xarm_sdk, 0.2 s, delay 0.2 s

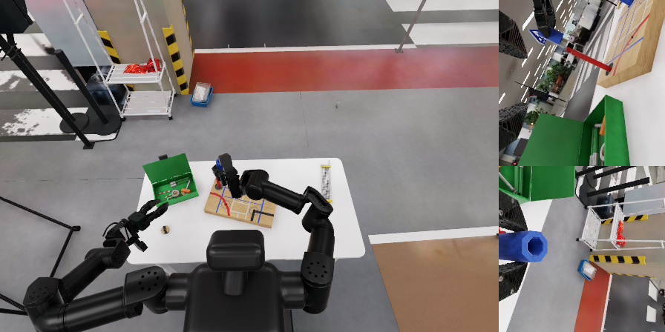R 598 95 257, 78 34 -52, 40 -92 -1, 36. L 423 355 226, 80 -55 -25, 43 81 -41, 57. Camera -108 -42 1327, 55 -1 -84, -2 -100 -1
right.set_servo_cartesian([597.9, 95.2, 257.3, -179.2, -58.6, 22.6])
right.set_gripper_position(322)
left.set_servo_cartesian([423.3, 354.6, 226.2, -121.5, 61.4, -153.0])
left.set_gripper_position(514)

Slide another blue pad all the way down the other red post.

right.set_servo_cartesian([596.1, 113.8, 248.8, -180.0, -58.9, 27.5])
right.set_gripper_position(0)
left.set_servo_cartesian([423.2, 354.4, 226.2, -121.5, 61.4, -153.0])
left.set_gripper_position(518)
